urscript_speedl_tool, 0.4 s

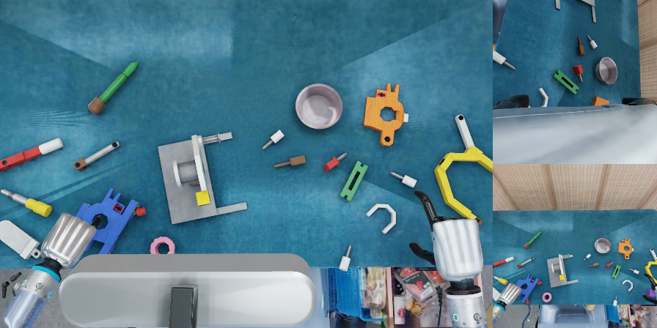R 325 925 43, -53 72 44, -8 -56 83, 104, tips -24 65 141, -32 154 144, -35 76 91, -47 74 74, -61 70 60. L -366 1110 12, 9 99 -6, 50 1 87, 86, tips 15 75 140, 29 145 150, 31 83 91, 43 84 73, 56 79 58. Camera 1152, 0 99 16, 100 0 0

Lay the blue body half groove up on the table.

speedl(in_tool([0.000, 0.000, 0.000, 0.00, 0.00, 0.00]), a=5) # right
rq_move(0) # right
set_thumb([0.000, 0.000, 0.000]) # right
set_index([0.000, 0.000, 0.000]) # right
set_middle([0.000, 0.000, 0.000]) # right
set_ring([0.000, 0.000, 0.000]) # right
set_little([0.000, 0.000, 0.000]) # right
speedl(in_tool([0.001, 0.000, 0.026, 0.00, 0.00, 0.00]), a=5) # left
rq_move(53) # left
set_thumb([0.000, 0.000, 0.000]) # left
set_index([0.000, 0.000, 0.000]) # left
set_middle([0.000, 0.000, 0.000]) # left
set_ring([0.000, 0.000, 0.000]) # left
set_little([0.000, 0.000, 0.000]) # left
